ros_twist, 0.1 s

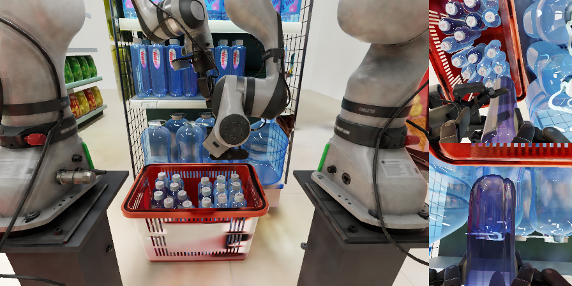R 369 -66 452, 94 -2 -35, 1 100 -3, 58. L 360 -11 556, -7 -20 -98, 98 -21 -3, 61. Camera -424 -3 735, 92 -2 -39, -2 -100 1

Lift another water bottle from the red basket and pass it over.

right_twist: {linear: {x: 0.086, y: -0.132, z: 0.222}, angular: {x: 0.05, y: 0.01, z: -0.11}}
right_gripper: {position: 0.017}
left_twist: {linear: {x: -0.130, y: 0.237, z: -0.005}, angular: {x: 0.00, y: 0.01, z: -0.83}}
left_gripper: {position: 0.050}
